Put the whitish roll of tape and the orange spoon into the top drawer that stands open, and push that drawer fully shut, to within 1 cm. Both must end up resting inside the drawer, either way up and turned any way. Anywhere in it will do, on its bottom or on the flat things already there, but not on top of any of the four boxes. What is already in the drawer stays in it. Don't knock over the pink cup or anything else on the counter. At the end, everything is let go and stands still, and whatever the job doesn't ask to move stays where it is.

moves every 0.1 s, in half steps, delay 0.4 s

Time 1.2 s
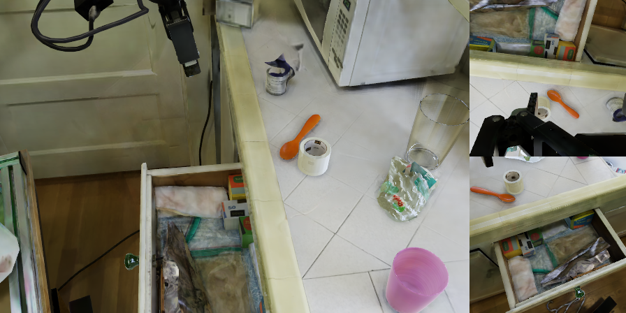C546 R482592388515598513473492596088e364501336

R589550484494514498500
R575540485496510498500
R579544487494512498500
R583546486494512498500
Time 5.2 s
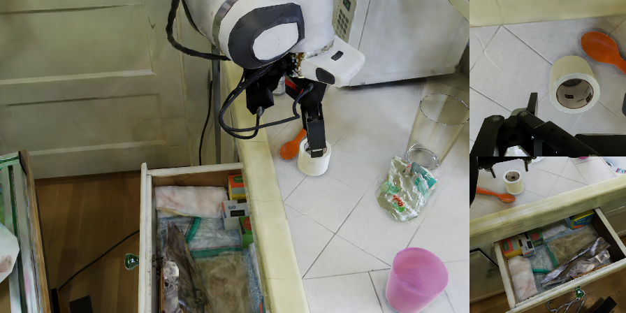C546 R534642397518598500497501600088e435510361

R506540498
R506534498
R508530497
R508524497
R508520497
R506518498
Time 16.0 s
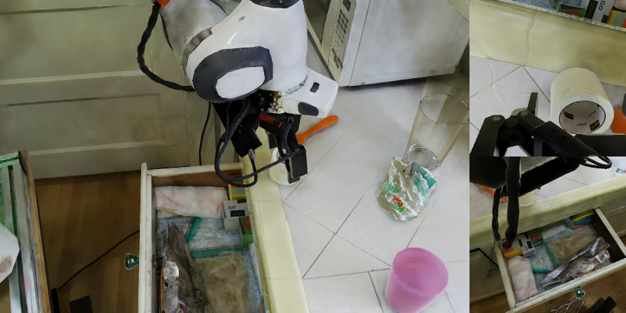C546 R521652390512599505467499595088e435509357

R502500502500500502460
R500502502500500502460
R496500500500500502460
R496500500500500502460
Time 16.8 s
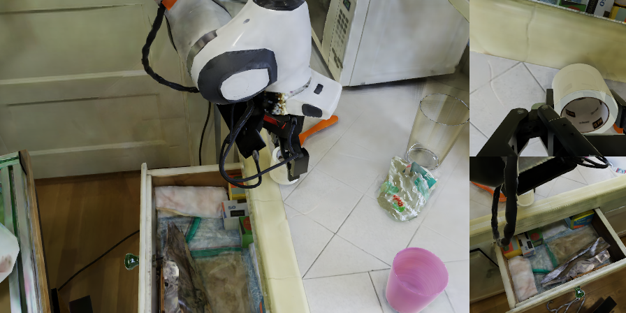C546 R522653391512599505468499595058e436510358

hold
hold
hold
hold
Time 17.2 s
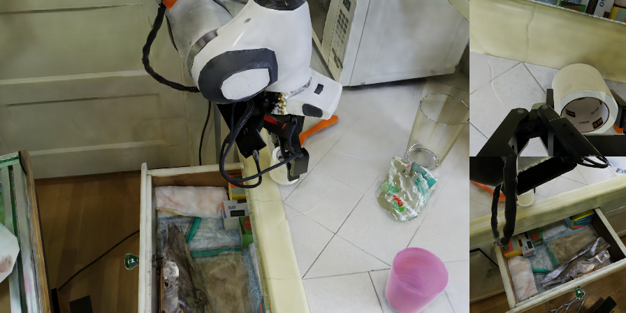C546 R522653391512599505468499595058e436510358

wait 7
R484472497
R470446494
R447438484502500502490
R428432473502500502490
R413438462504500504490
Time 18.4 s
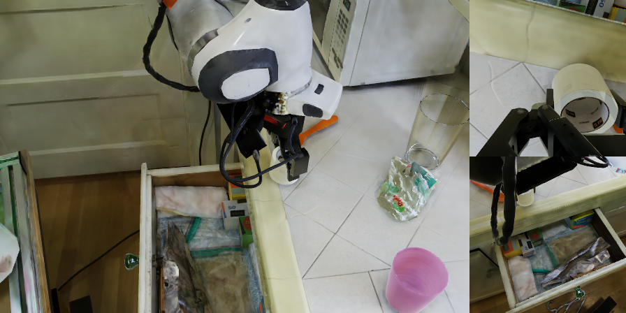C546 R522653391511599505468499595058e435509358

R407456454504500504490
R402474450504500504490
R402488450504500504490
R429490461
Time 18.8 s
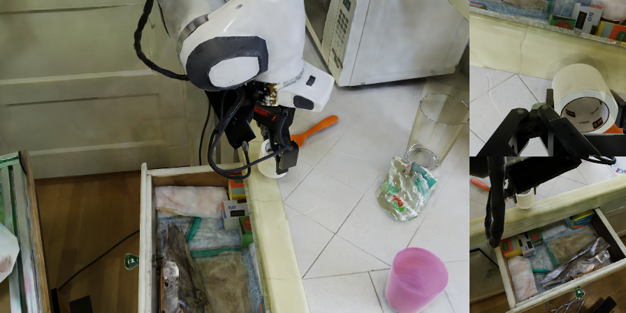C546 R515648391507600506467496594058e430506356

R439506464504500500490
R444518468506500498490
R440534466506502498490
R454554469503502490490
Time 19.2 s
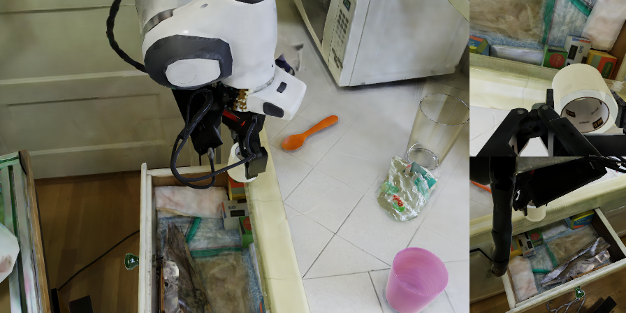C546 R501646386502600509467492594058e420501354

R468568474503502484490
R481582481501502482490
R495564484499500484490
R507572485499500486490
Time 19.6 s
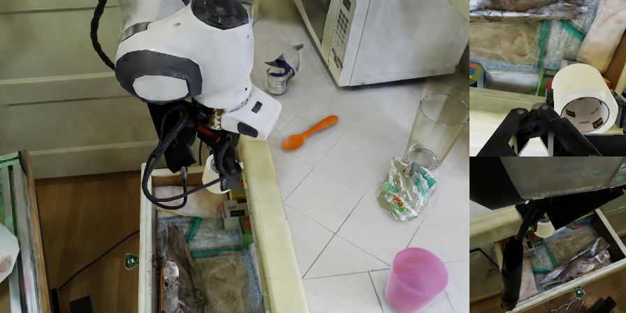C546 R490651383498599513468487594058e418500354

R515578489501502484490
R519588489501502484490
R519572491501502486490
R524580494501502488490
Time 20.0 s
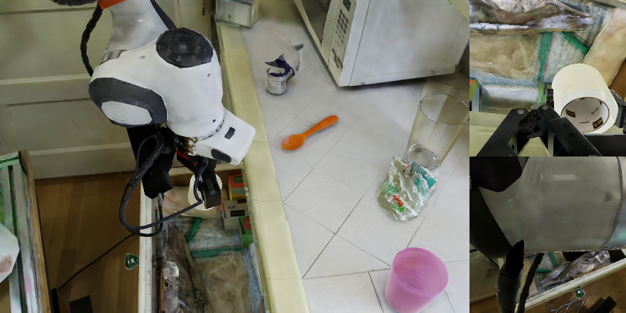C546 R484661381502599514467487594058e424503355

R528584498503502486490
R528592500503504484490
R526600502503502488490
R524598504503502490490
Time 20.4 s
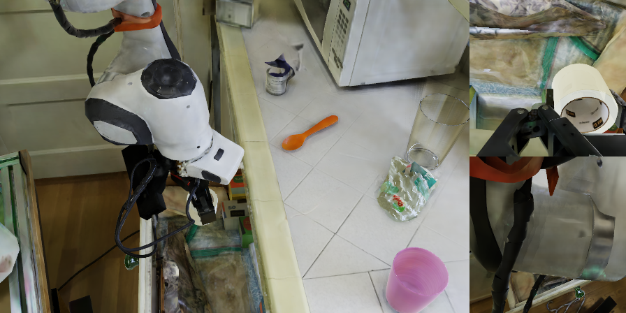C546 R482672380507599515466488593058e437510352

R526588504501502492490
R530570500501502492490
R532556496499500490490
R532544492499500490490
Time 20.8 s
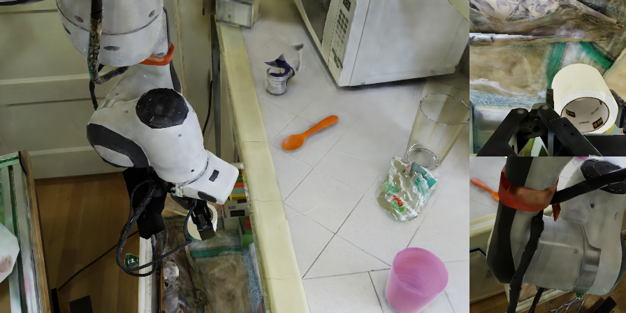C546 R482682380510598515466489593058e450521346

R529536490497500490490
R527530490497500490490
R527528490497500490490
R525526490497500490490
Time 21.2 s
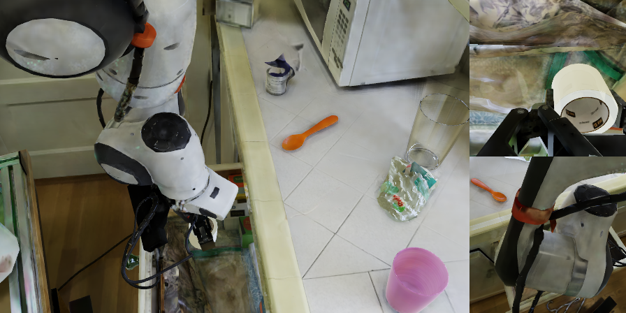C546 R482694381510598517467487594058e460534342

R523524490497500490490
R523524490497498490490
R523518490497498490490
R523512488497498490490
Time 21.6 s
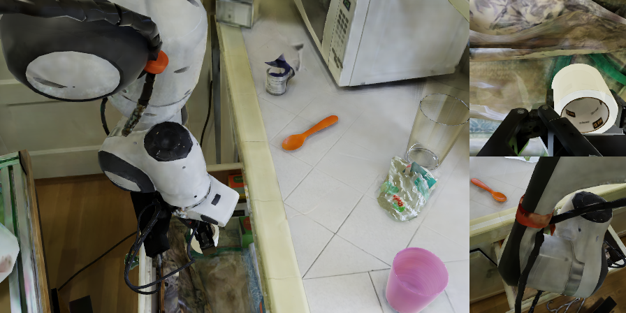C546 R482698382510598517467487594058e463539341

R523508488497500490490
R523504488497500492490
R523502488497500492522
R523502488497500492522
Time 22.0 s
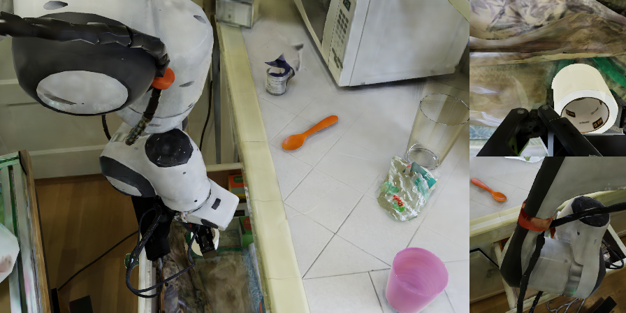C546 R482700382510598517467487594058e465542341

R519502491497500492522
R512502495498500494516
R504502500498502498507
hold
